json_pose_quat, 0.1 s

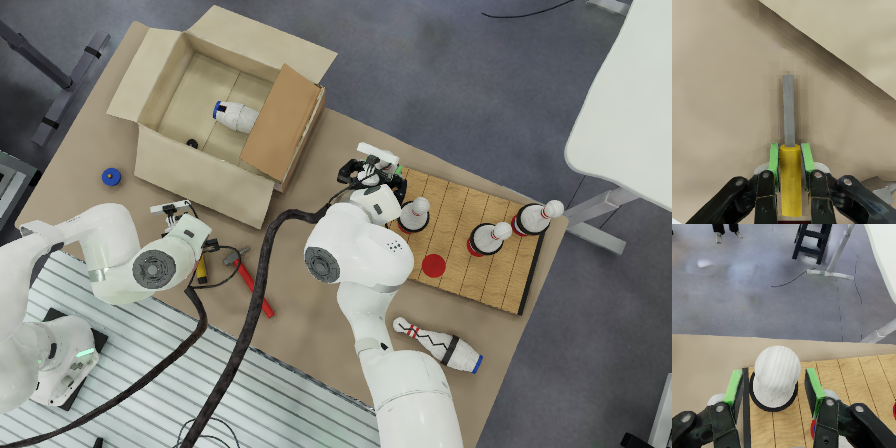R 689 -129 169, 77 -1 -64, 4 -100 7, 57. L 359 190 16, 19 15 -97, 64 -77 0, 20. Camera 372 -188 1262, 15 9 -99, 44 -90 -1
{"right": {"position": [0.689, -0.129, 0.169], "rotation": [0.023, 0.905, 0.031, 0.423], "gripper": 0.057}, "left": {"position": [0.359, 0.190, 0.016], "rotation": [0.041, -0.934, -0.337, -0.114], "gripper": 0.020}}

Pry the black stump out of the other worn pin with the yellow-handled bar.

{"right": {"position": [0.695, -0.128, 0.166], "rotation": [0.023, 0.905, 0.031, 0.425], "gripper": 0.056}, "left": {"position": [0.359, 0.190, 0.017], "rotation": [0.040, -0.934, -0.337, -0.114], "gripper": 0.000}}
